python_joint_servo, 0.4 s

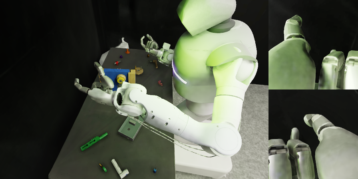R joints -25 -23 85 124 44 29 -2, 338 -289 312, 39 -41 82, -72 -70 -2, 24, tips -50 -74 198, -46 -104 196, -29 -73 101, -9 -76 96, 11 -84 87. L joints 37 -60 70 101 -11 -13 -18, 568 253 423, 48 -82 29, 76 23 -60, 91, tips -59 45 197, -60 154 196, -23 80 98, -2 81 92, 15 86 84. Camera 364 727 826, 4 -70 -72, -100 -5 0
right.servo_j([-0.441, -0.400, 1.479, 2.162, 0.762, 0.512, -0.040])
right.gripper.move(0.024)
right.move_thumb(-0.050, -0.074, 0.198)
right.move_index(-0.046, -0.104, 0.196)
right.move_middle(-0.029, -0.073, 0.101)
right.move_ring(-0.009, -0.076, 0.096)
right.move_little(0.011, -0.084, 0.087)
left.servo_j([0.643, -1.040, 1.221, 1.761, -0.184, -0.220, -0.322])
left.gripper.move(0.091)
left.move_thumb(-0.059, 0.045, 0.197)
left.move_index(-0.060, 0.154, 0.196)
left.move_middle(-0.023, 0.080, 0.098)
left.move_ring(-0.002, 0.081, 0.092)
left.move_little(0.015, 0.086, 0.084)

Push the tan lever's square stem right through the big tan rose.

right.servo_j([-0.512, -0.316, 1.508, 2.171, 1.136, 0.513, 0.035])
right.gripper.move(0.025)
right.move_thumb(-0.050, -0.075, 0.198)
right.move_index(-0.046, -0.103, 0.196)
left.gripper.move(0.093)
left.move_index(-0.060, 0.153, 0.196)
